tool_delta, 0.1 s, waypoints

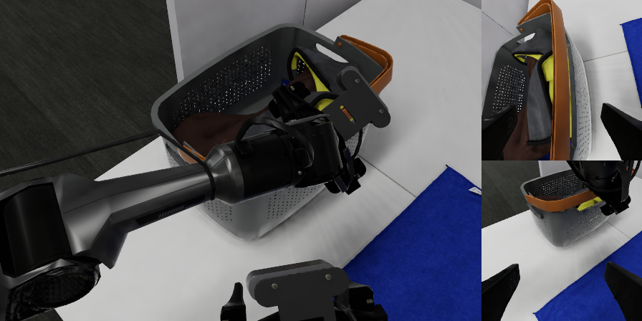R 49 510 207, -11 57 81, 99 0 14, 99. L 111 537 448, 19 70 68, 60 47 -65, 99. Camera 769, 0 80 60, 100 0 0

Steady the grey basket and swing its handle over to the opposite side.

R502500497500502500501 L509495475498504500501
